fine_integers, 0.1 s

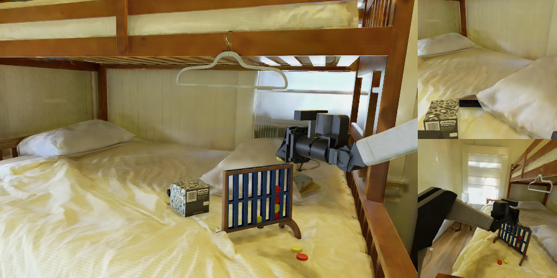R 549 -153 278, 93 -36 -3, -36 -93 1, 28. Camera 106 600 482, 70 -69 -19, -70 -72 3
54876,-15345,27800,20509,-3734,19807,2781

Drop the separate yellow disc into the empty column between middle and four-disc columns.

58229,-16471,25758,20990,-3670,19387,2130
